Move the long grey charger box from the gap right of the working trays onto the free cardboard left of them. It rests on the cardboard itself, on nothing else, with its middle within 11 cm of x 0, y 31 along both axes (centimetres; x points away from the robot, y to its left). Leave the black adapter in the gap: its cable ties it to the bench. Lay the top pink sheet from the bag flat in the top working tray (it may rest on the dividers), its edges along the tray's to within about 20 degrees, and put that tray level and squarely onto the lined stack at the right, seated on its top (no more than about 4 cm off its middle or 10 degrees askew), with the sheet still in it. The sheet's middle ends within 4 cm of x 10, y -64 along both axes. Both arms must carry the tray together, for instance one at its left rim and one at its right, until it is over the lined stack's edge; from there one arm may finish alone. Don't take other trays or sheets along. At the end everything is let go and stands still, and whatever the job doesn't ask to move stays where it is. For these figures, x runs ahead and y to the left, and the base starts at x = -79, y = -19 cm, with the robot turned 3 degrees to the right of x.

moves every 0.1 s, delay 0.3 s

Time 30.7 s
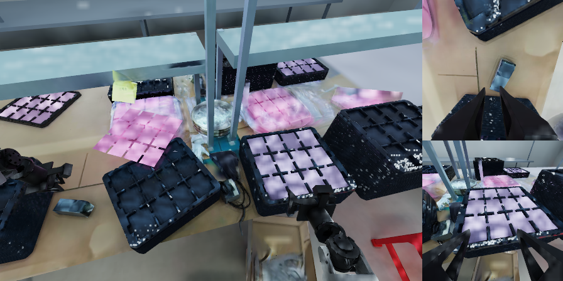C550 R578654324498536593600497503090e574644165 L360665329512598513524510403027e358565223 E500550

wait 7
R500498500 L500498503e500499502
L502497509502499499500e501501504
L506494519504498497500e502505508
L508493529505497496500e504508512
L513496535506496496500e506513517
R500498500 L518496540507495494500e507516519
L520494545509494492500e509519520
R500498500 L518494547509493492500e510521521
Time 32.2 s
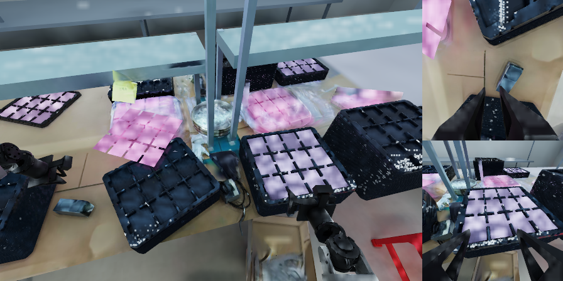C550 R578654324498536593600497503090e574644165 L361662337515597520529515405027e359567226 E500550

L518496547509491491500e512524522
L519496547509490489500e514526522
L519497546509489488500e516528521
L515499543509488487500e517529519
L513502539508487486500e519531517
